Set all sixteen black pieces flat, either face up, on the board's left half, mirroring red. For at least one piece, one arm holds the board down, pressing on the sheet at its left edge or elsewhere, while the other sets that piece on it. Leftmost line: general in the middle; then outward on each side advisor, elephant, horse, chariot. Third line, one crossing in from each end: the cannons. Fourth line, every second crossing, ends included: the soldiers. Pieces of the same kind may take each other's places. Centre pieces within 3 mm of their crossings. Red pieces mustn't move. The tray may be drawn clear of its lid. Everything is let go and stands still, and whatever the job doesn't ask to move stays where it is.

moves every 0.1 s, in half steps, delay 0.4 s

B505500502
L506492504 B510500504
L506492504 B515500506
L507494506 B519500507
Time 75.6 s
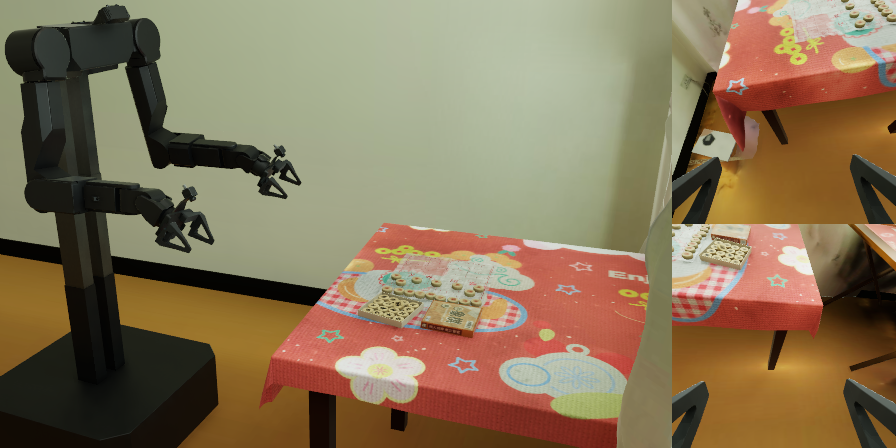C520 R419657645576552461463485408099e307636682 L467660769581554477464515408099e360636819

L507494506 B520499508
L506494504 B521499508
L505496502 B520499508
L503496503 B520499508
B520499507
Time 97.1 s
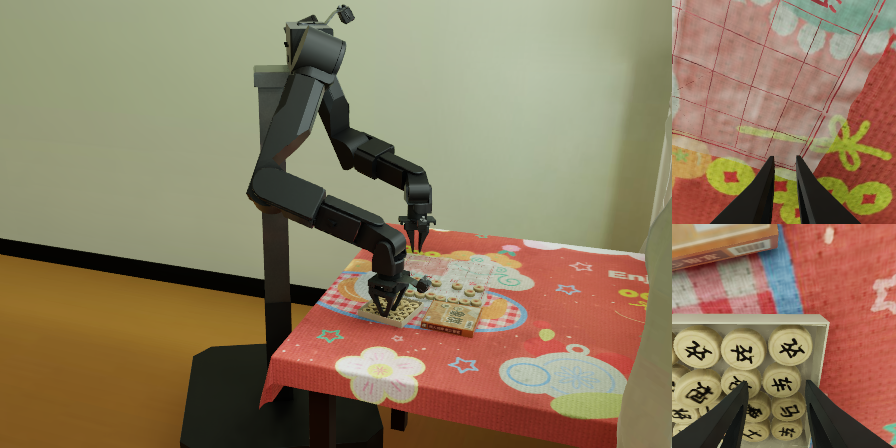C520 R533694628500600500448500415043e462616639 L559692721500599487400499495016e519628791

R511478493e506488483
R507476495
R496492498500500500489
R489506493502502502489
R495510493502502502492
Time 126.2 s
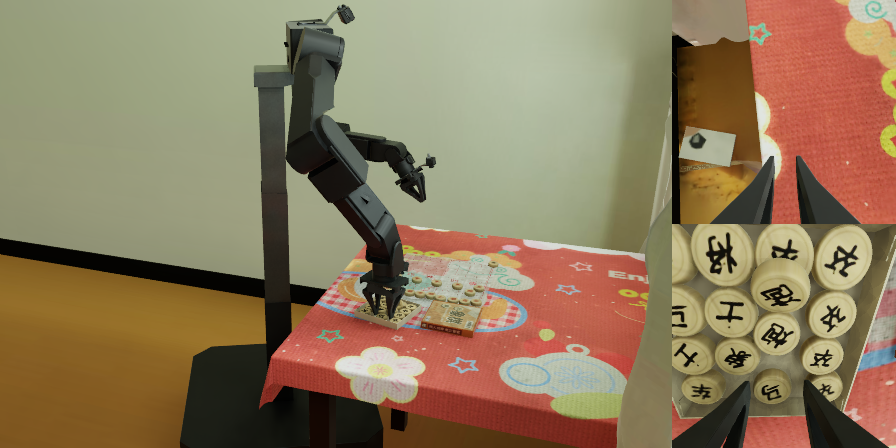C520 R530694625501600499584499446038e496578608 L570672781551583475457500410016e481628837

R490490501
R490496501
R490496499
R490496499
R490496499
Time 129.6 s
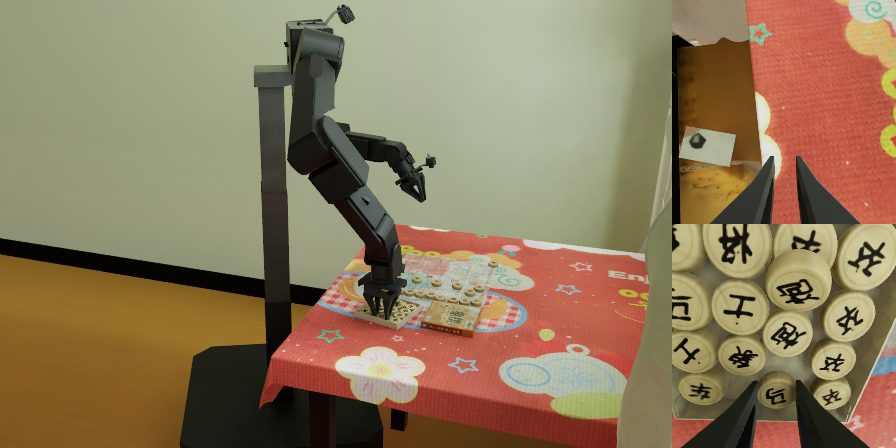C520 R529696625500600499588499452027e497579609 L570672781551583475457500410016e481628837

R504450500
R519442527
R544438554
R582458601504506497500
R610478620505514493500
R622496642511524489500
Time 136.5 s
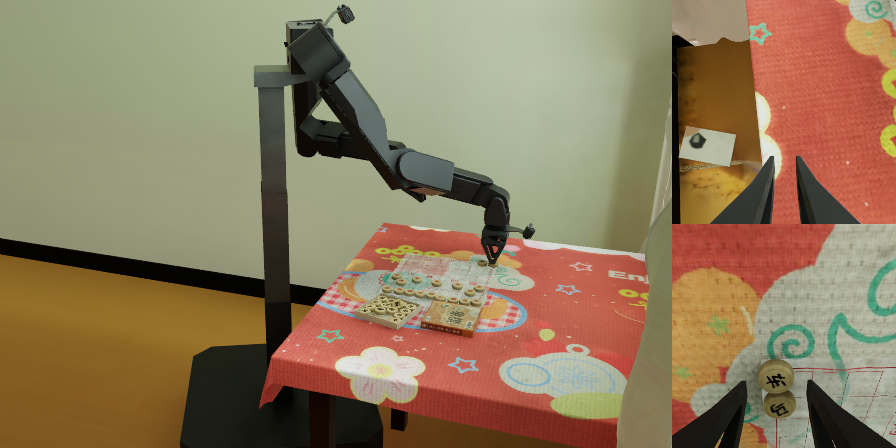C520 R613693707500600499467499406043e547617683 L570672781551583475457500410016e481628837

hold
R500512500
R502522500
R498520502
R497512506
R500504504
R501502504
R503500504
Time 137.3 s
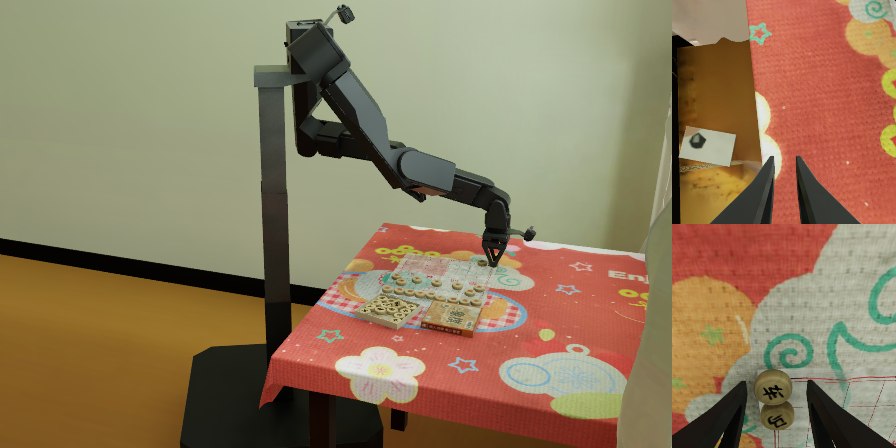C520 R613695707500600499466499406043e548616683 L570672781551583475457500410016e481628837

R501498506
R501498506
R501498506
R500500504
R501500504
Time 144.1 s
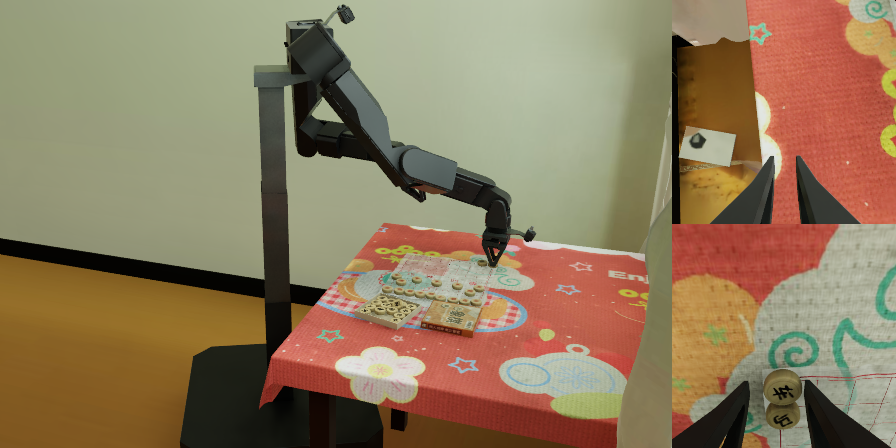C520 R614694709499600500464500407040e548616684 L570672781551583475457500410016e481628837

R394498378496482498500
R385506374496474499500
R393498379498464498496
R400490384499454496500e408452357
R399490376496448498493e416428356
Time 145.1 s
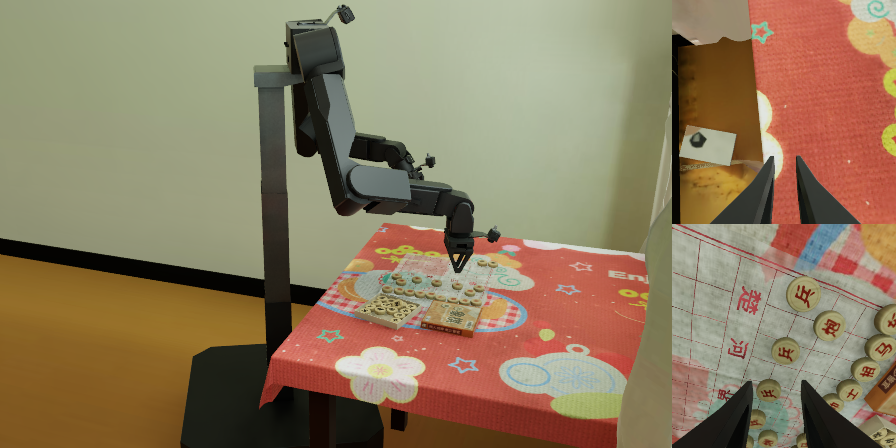C520 R579684669500600501505501400033e514612635 L570672782551583476457500410016e481628837

R398504382494446503500
R397508390491450507500
R418510405491460507500
R427514410491468507500
R457532440493478505500
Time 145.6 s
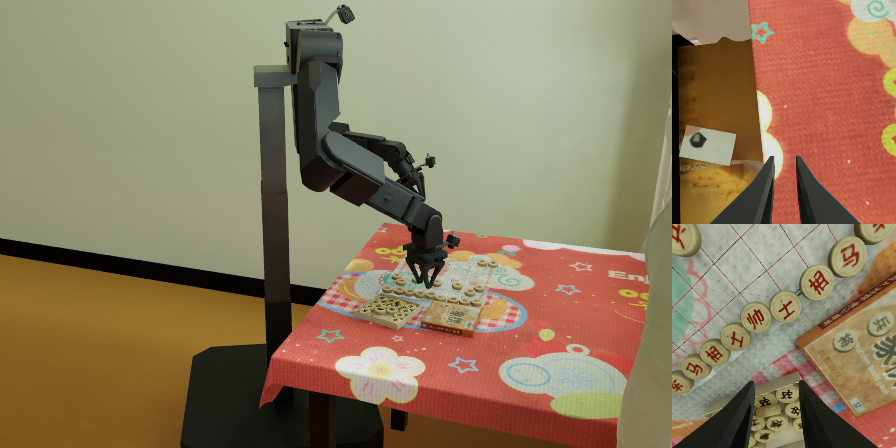C520 R554684644503600503558501419032e500588613 L570672782551583476457500410016e481628837

R477546461493488505500
R496542481
R508532497
R503516490
R502510488
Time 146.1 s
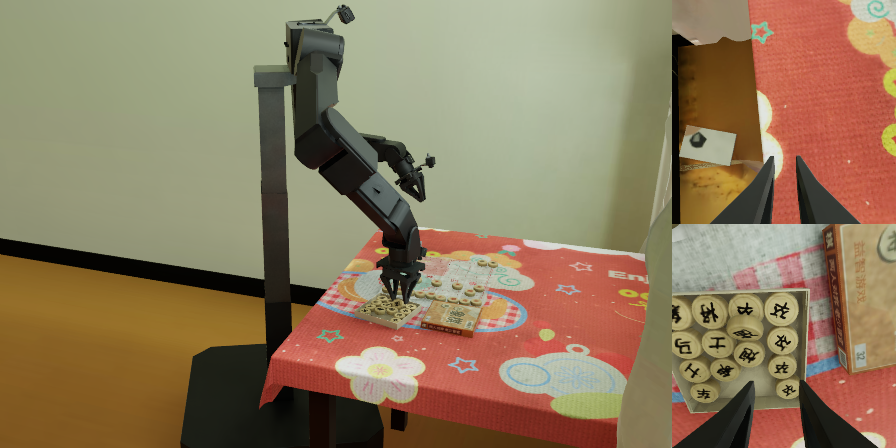C520 R539687628501600500581499442032e500575608 L570672782551583476457500410016e481628837

R499506490
R499504492
R499504494
R499504494
R501504494
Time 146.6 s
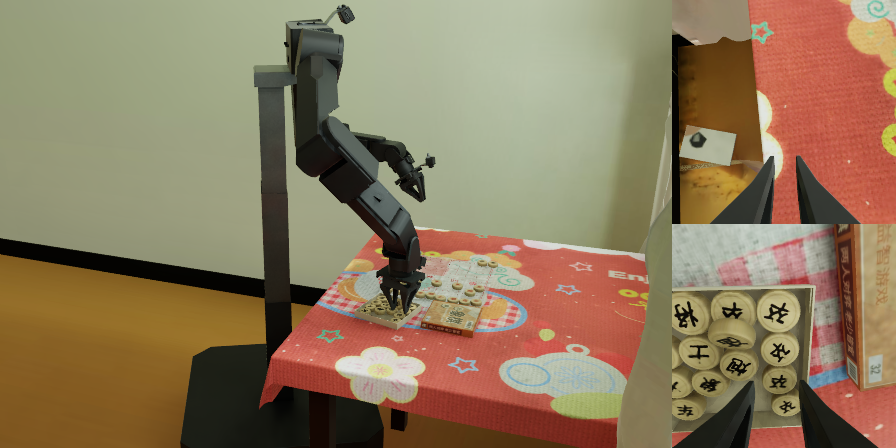C520 R540692627501600500581499442032e500580609 L570672782551583476457500410016e481628837

R501502496
hold
hold
hold
R496502498498502504500
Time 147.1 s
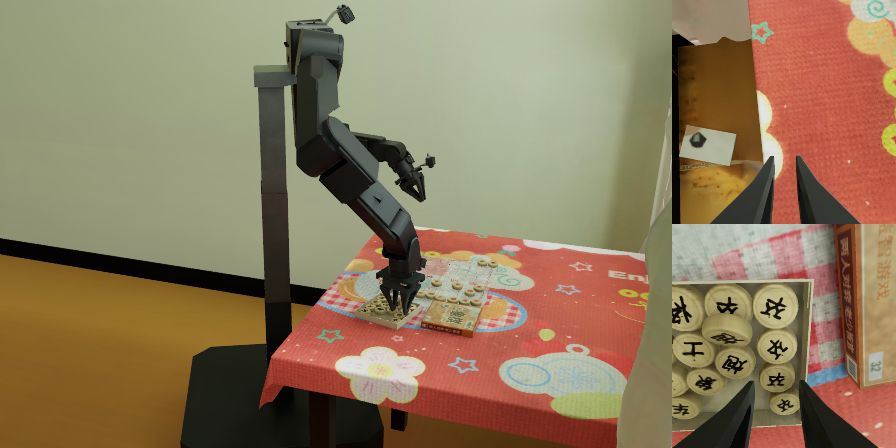C520 R540692626501600499581499442032e500580610 L570672782551583476457500410016e481628837

R493502495497504506500
R496500499
hold
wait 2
R500502502
R500506502
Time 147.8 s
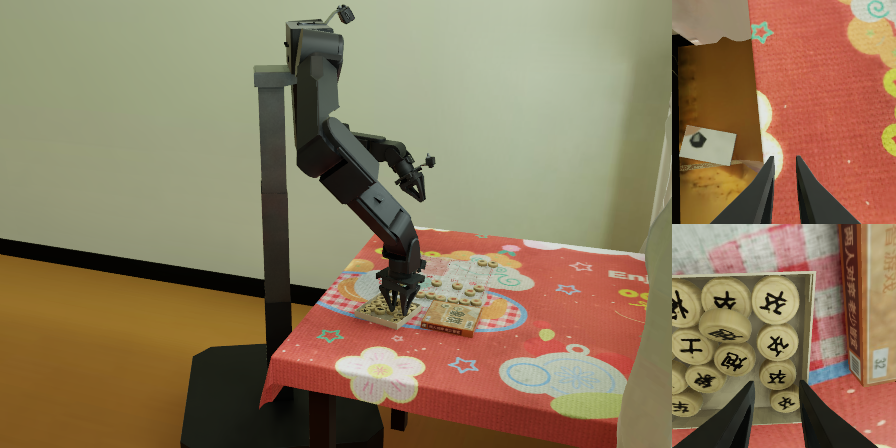C520 R539692626499600498581500441032e500580610 L570672782551583476457500410016e481628837

R500510502
R500514500
R502512498
R502510496
R502510496
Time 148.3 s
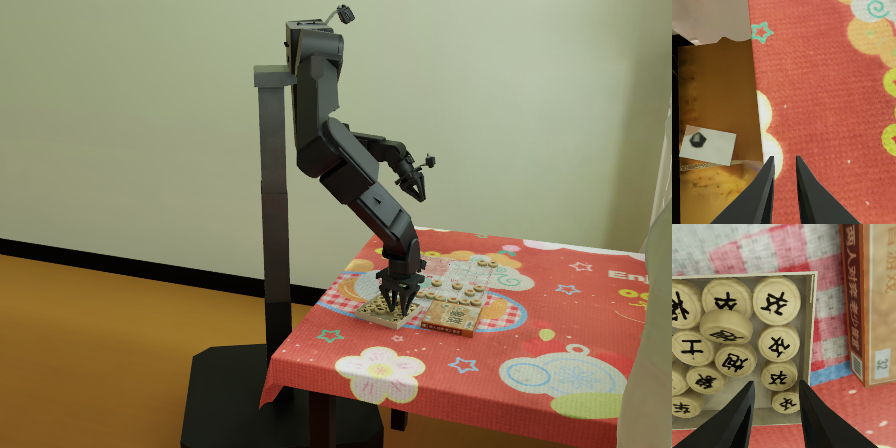C520 R539693626498600498580500441032e500581610 L570672782551583476457500410016e481628837

R501510496
R500506500
hold
hold
hold
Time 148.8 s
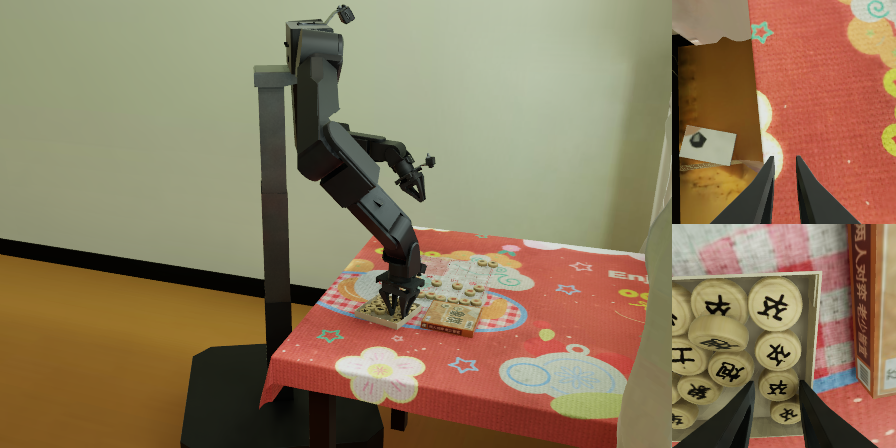C520 R539696626498600498580500440032e500583611 L570672782551583476457500410016e481628837

R500502498500500500490
R500504498500500500490
R500500498500500500495
R498498498
R498488498
R498480498
R496468498500500500506
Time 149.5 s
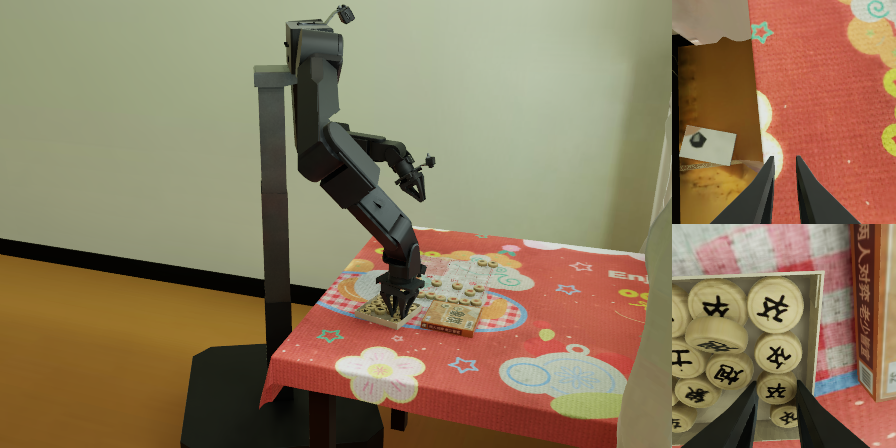C520 R539696626498600498580501441027e500583611 L570672782551583476457500410016e481628837

R495456495
R509442511
R534430533
R573452572502502496500
R601480594503506494500
R628496617507512491500
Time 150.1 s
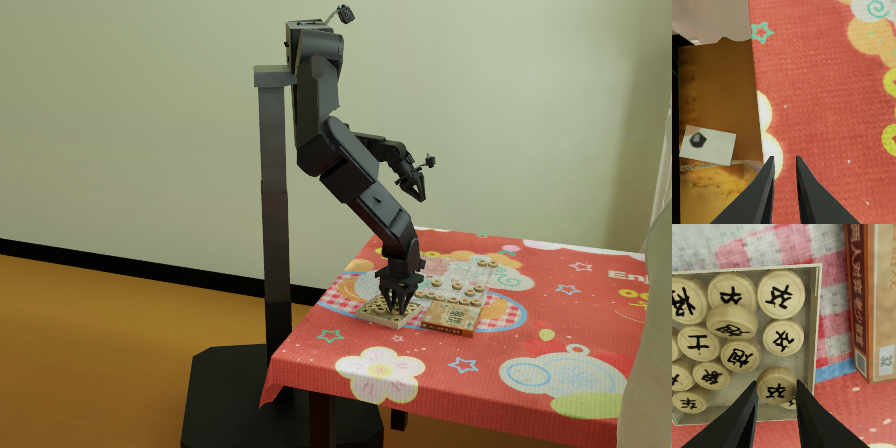C520 R538691626497600498580502440027e501580610 L570672782551583476457500410016e481628837

R618502618509514493500
R616498601505518495500
R616498589501522496500
R613502595502522496500
R609504596504520499500
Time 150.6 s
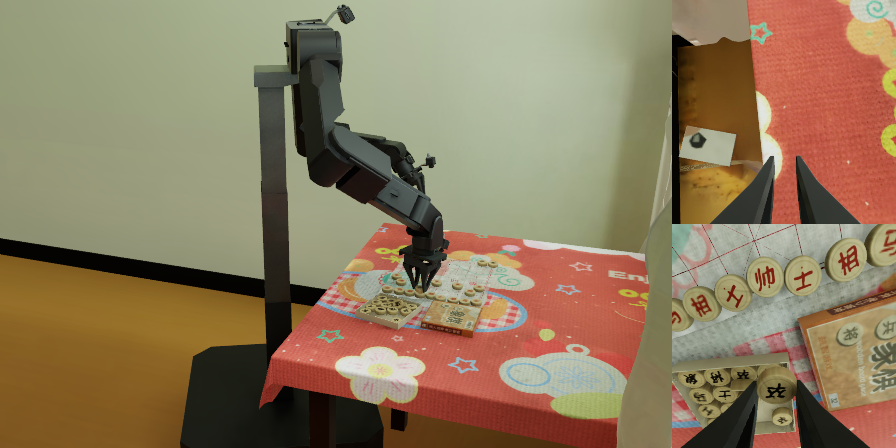C520 R556684644497600498577501436027e506587614 L570672781551583475457500410016e481628837

R600504587502522500500
R597504579500522500500
R584506571502520500500
R575508564500518500500
R555526541498516500500
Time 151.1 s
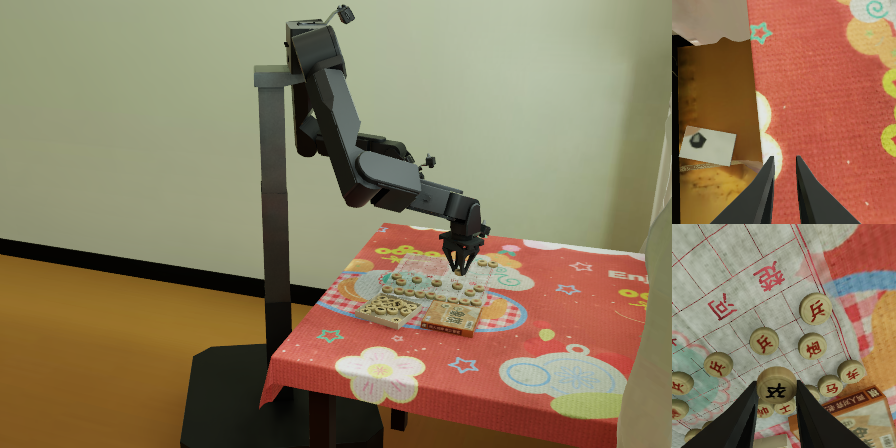C520 R587684670499600500563500422027e523605633 L570672781551583475457500410016e481628837

R538542533500514502500
R512554514499510504500
R500554502498508504500
R495540491498504504500
R497526494
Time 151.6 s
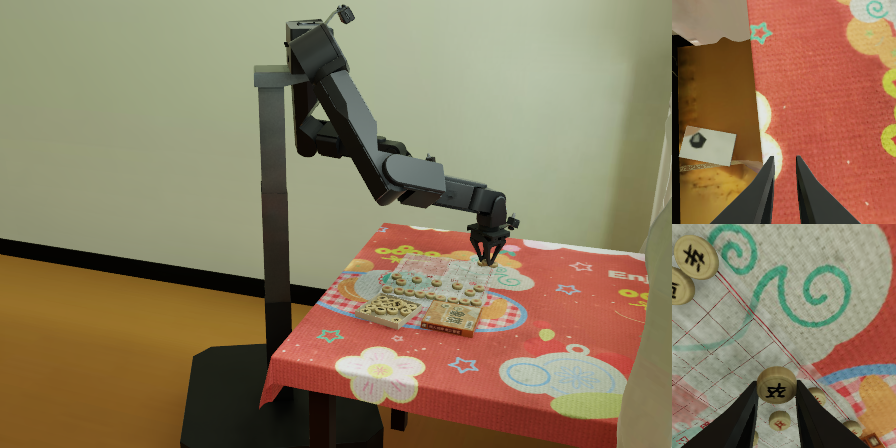C520 R603686685501600501552500415027e537610649 L570672781551583475457500410016e481628837

R502510496
R502502498
hold
hold
R502500500500500500514
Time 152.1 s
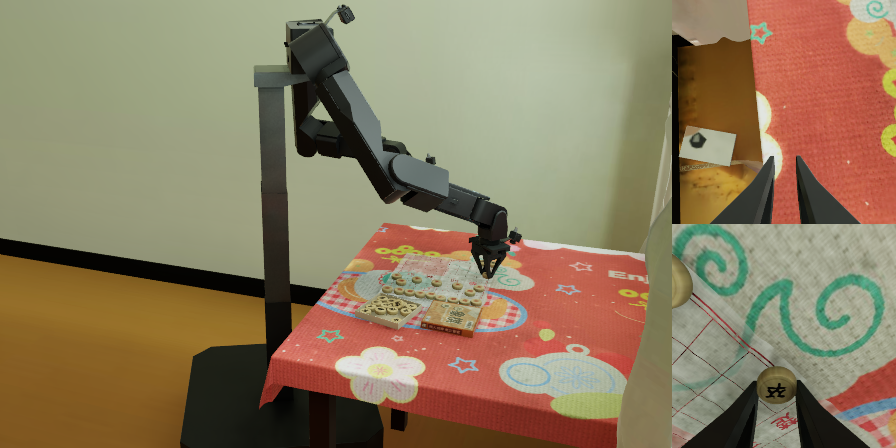C520 R604695686499600500548500412027e540612656 L570672781551583475457500410016e481628837

R502500500500500500514
R502500500500500500511
hold
hold
hold
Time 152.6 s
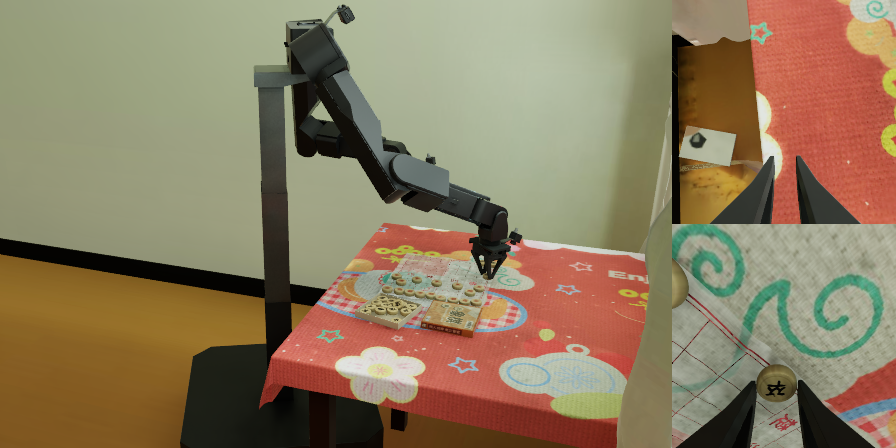C520 R604695686499600500548500412034e541612656 L570672781551583475457500410016e481628837

hold
R498490498
R499482496
R493456491
R488432486
R444446451501498496500
R399474423
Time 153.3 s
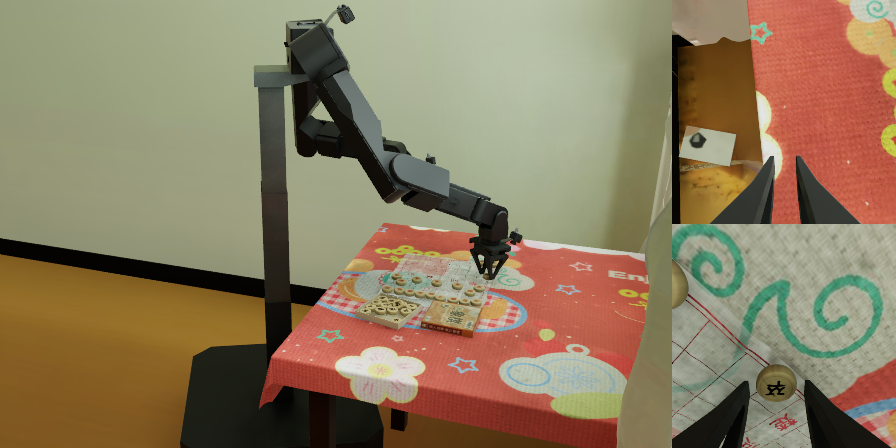C520 R604695686499600500549500413040e540612655 L570672781551583475457500410016e481628837

R357500405500492502494
R357500407500486502494
R373488411500480498485
R377484411500476498489
R369490408500474500489
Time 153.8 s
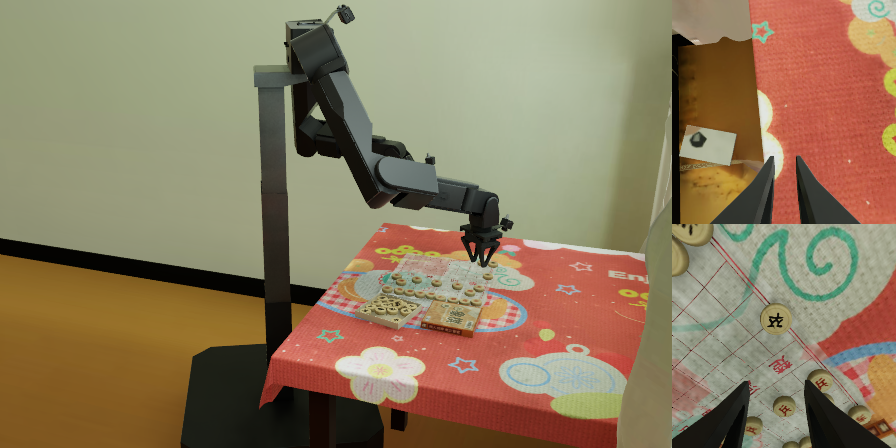C520 R593685679500600499551500414039e529610642 L570672782551583476457500410016e481628837

R365492404498474502500
R371492408498472502500
R376490413498472502500
R384490418498474502500
R389492427496474503500
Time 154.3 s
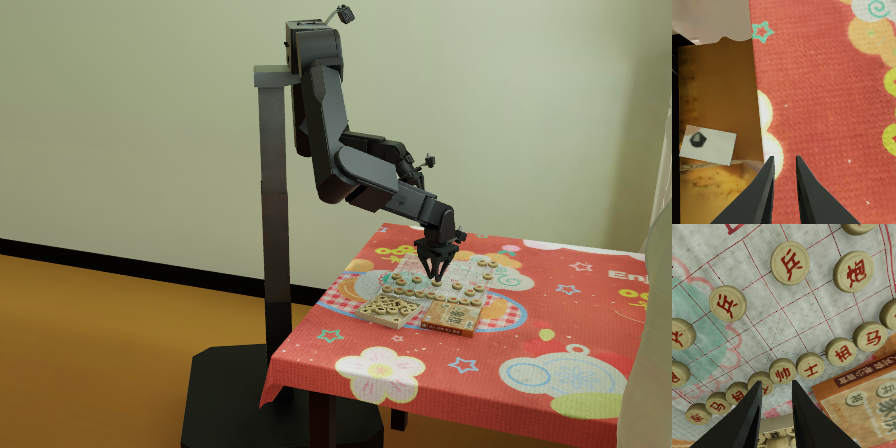C520 R561686657500600500566500425020e507597620 L570672782551583476457500410016e481628837

R407500437496478503500
R422508447497482504500
R458526468499488504500
R478540481497492506500
R501538490
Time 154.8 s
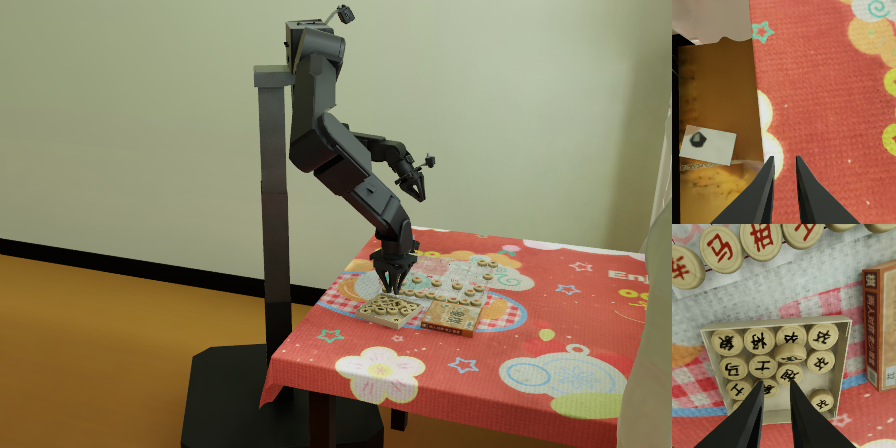C520 R535686638502600500581499442019e497577608 L570672782551583476457500410016e481628837

R510528503
R503512496
R501504492
hold
hold
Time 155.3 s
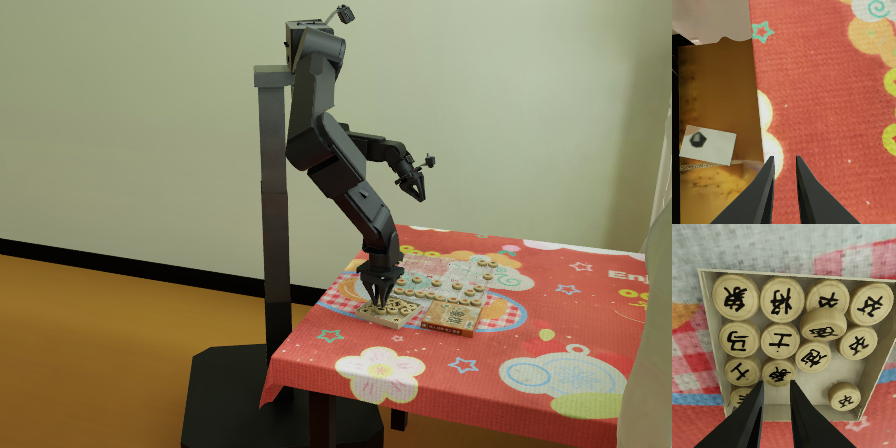C520 R528692634500600500586500449019e496578608 L570672782551583476457500410016e481628837

hold
R500504498500492500500
R501508496500484500500
R500508498500490500500
R498508500
R496506501
R496506501
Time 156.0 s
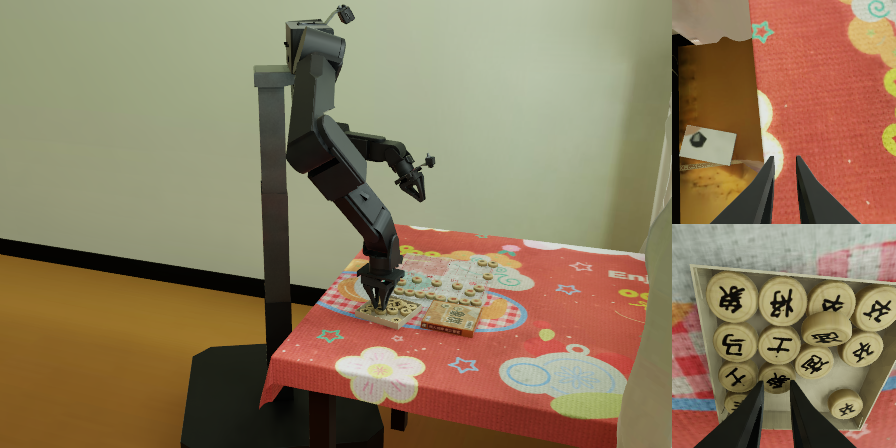C520 R528694633500600500589500454019e496579609 L570672782551583476457500410016e481628837

R493506493
R492504483
R491504475
R490504468
R489504462494502503500
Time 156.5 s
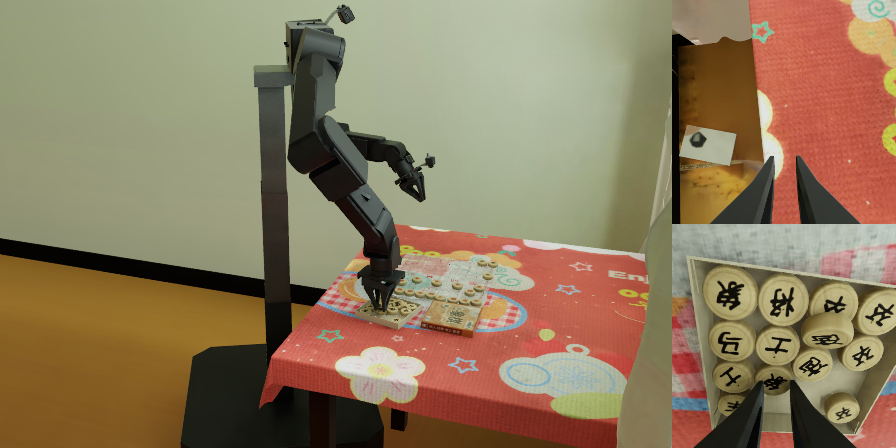C520 R529694633501600500590499456019e497579609 L570672782551583476457500410016e481628837

R490504456494502503500
R490504450492502503500
R491506446490502503500
R500500500500500500500
R500500500
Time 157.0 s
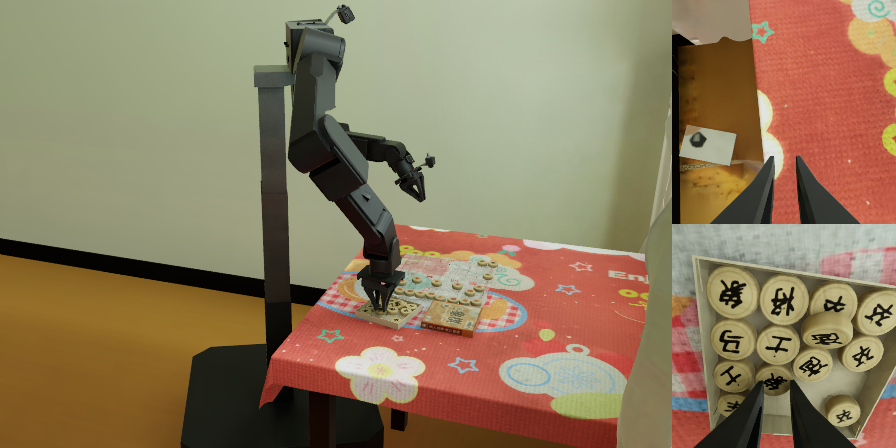C520 R529694633501600504590501456019e497579609 L570672782551583476457500410016e481628837

R497498504
hold
hold
hold
hold
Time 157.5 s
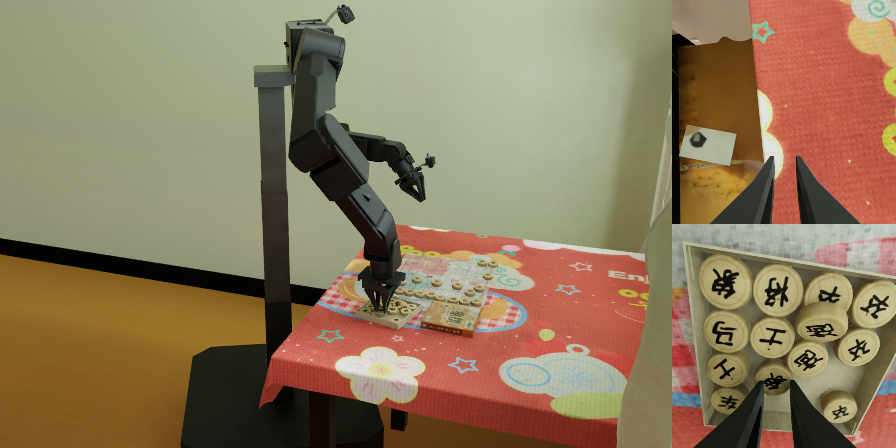C520 R529694631501600504590501457019e497578609 L570672782551583476457500410016e481628837

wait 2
R500492500
R502484502
R500482498
R497482492
R492492481498500502516
R489498476496500503516
R489502474494502503514
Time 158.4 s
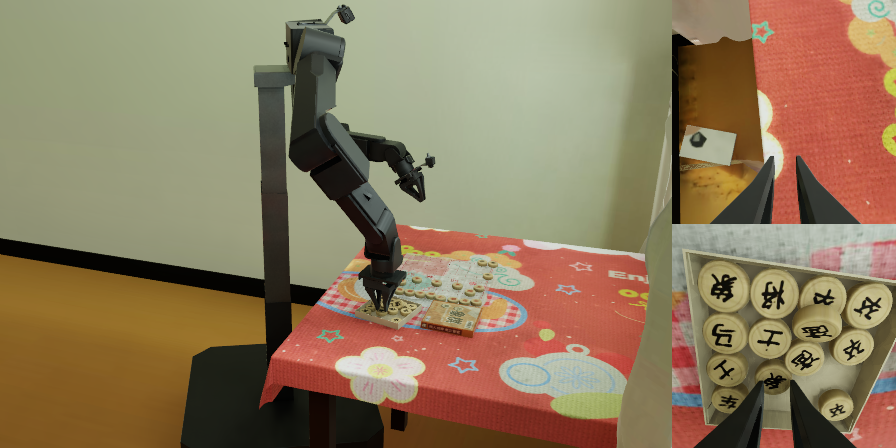C520 R530693631502600504590500456019e498578608 L570672782551583476457500410016e481628837

R490502472494502501505
R491502477
R492500481
R496498487
R496498487
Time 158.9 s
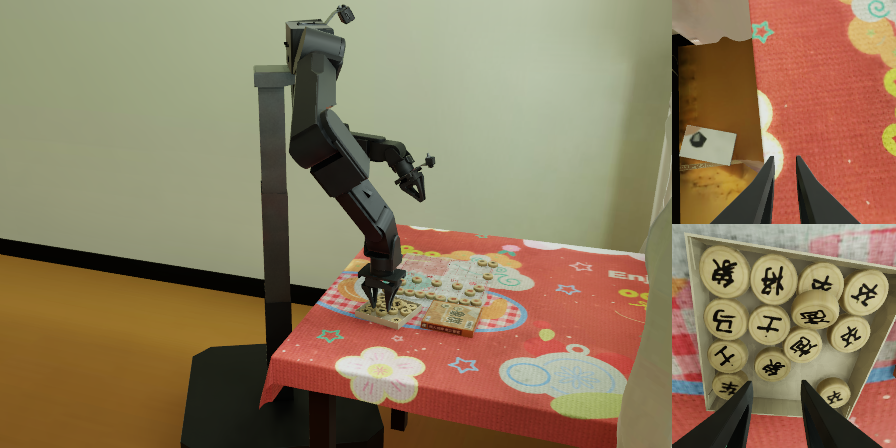C520 R529692629501600502590500456036e498576608 L570672782551583476457500410016e481628837

R496498487
R499498490
R501500496
hold
hold
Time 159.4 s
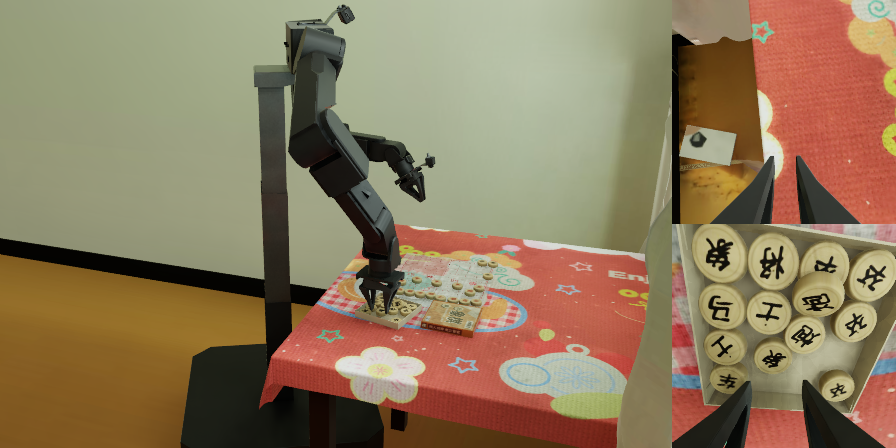C520 R528692628500600501590500455036e498575608 L570672782551583476457500410016e481628837

R499506504
R501510510
R502514512
R504516513
R504518513
R509514511
R516512516500508498500
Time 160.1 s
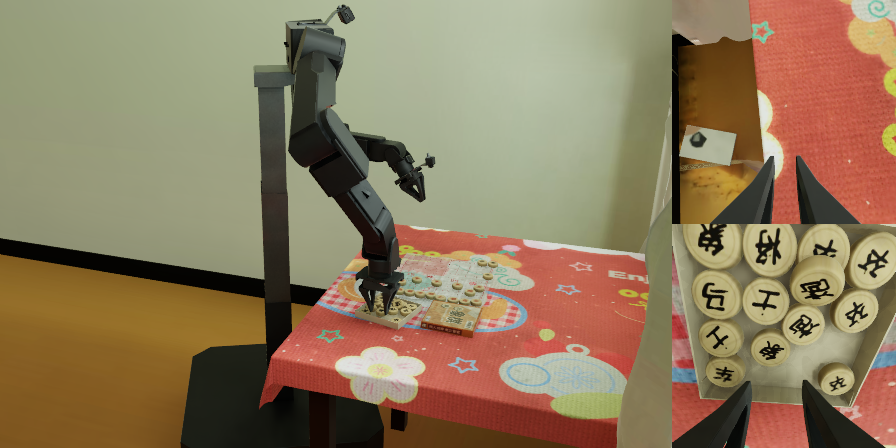C520 R527692626500600500589500455036e498575608 L570672782551583476457500410016e481628837

R523510525502516498500
R523508539504512499500
R529504540503504496500
R528500532505500495500
R525500527505500495500
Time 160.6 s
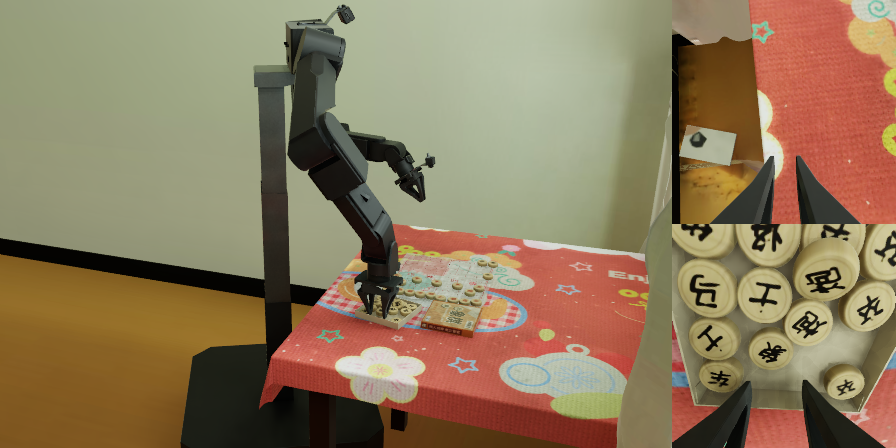C520 R526695627498600499587502451036e497578609 L570672782551583476457500410016e481628837

R519498523505500495500
R519498525505500495500
R517498522
R517500522
R516500518
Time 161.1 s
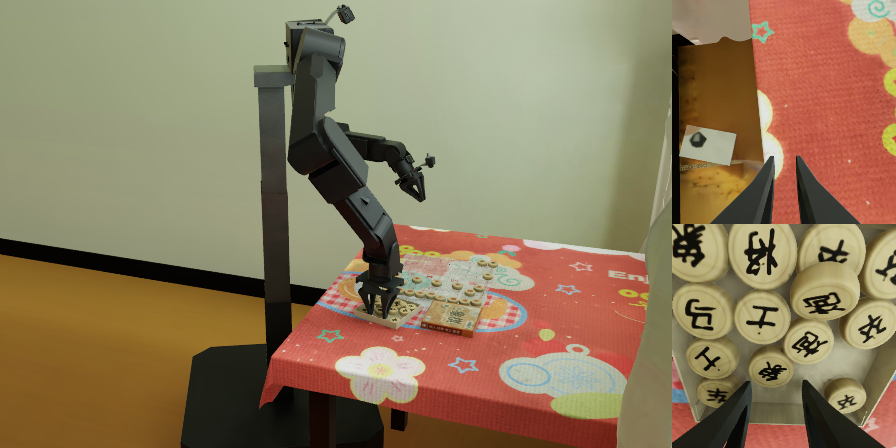C520 R527696628497600497586501449036e497580609 L570672782551583476457500410016e481628837

R511500509
R506500503
hold
hold
hold
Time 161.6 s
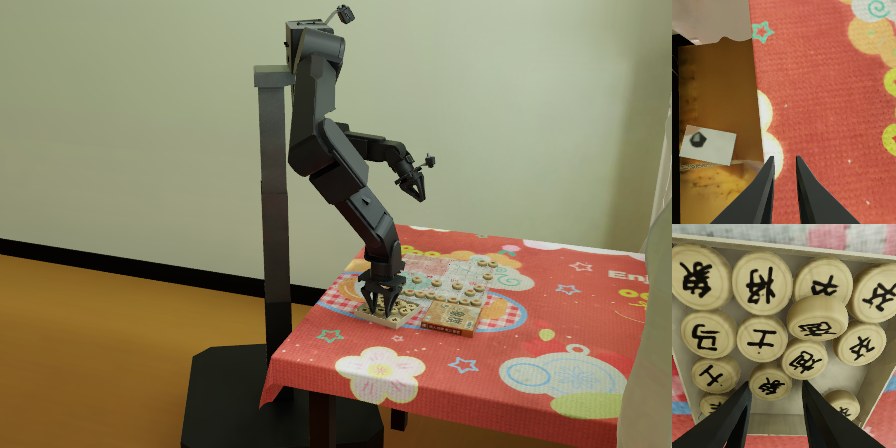C520 R529696630499600499586500450036e497581610 L570672782551583476457500410016e481628837

hold
hold
R498500498500500500486
R499502496500500500486
R497500494500500502491
R499496496
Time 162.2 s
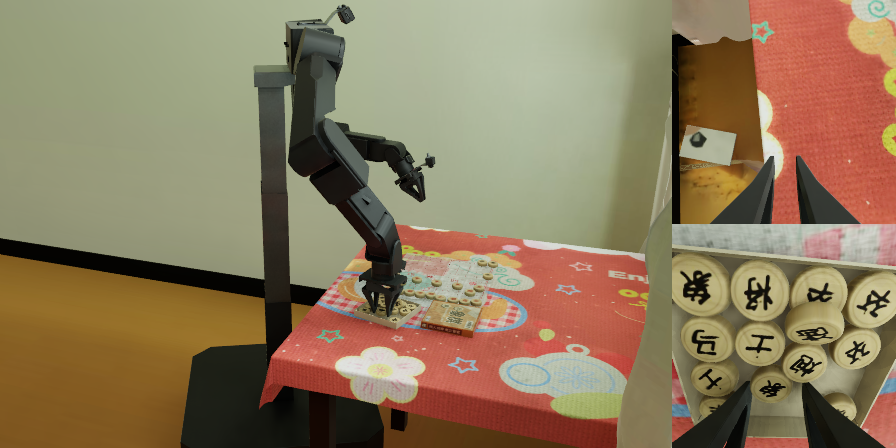C520 R529696631499600499586500450036e497581610 L570672782551583476457500410016e481628837

R499486496
R497478494
R491466491500500500506
R484458486
R495446507
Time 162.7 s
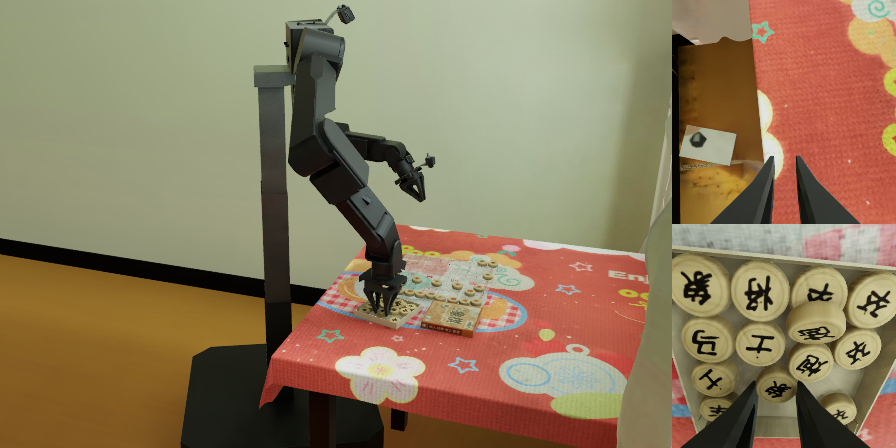C520 R530696631499600500586501449027e497580609 L570672782551583476457500410016e481628837

R513438536
R552458583502500498500
R572484610502504500500
R599502636507512495500
R597504638509516495500
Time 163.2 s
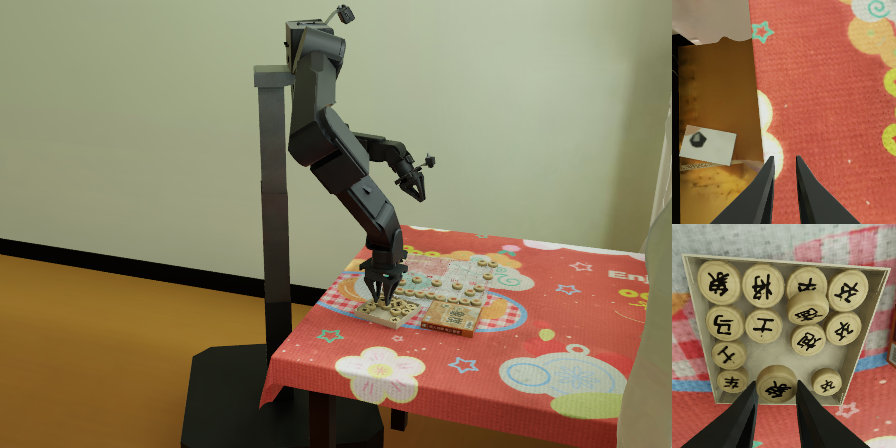C520 R530687632499600499585501448027e498576608 L570672782551583476457500410016e481628837

R589502622504520499500
R592502615502524498500
R587506620504524499500
R582512615504526501500
R582512612502526502500
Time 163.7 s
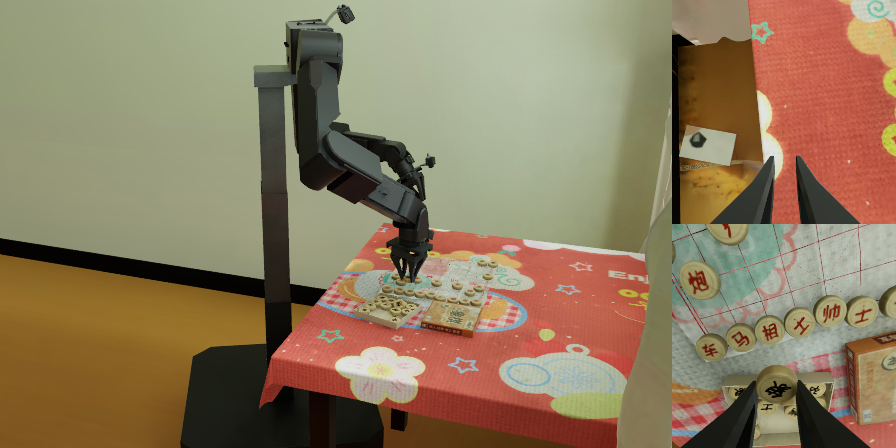C520 R549683657499600498580500439027e502591615 L570672782551583476457500410016e481628837

R584510612500526502500
R581510609500526502500
R575512603500526502500
R563516587498522504500
R557516576498520504500e570508582
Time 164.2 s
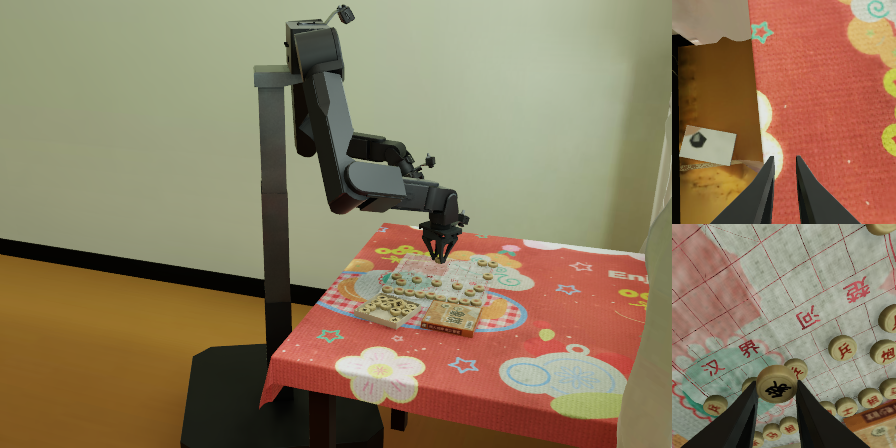C520 R573683686501600500563500422027e515612635 L570672782551583476457500410016e481628837

R540538552498518504500e555500562
R527558528498512504500
R508568503495508507500
R499566494495506507500
R505542493496504503500
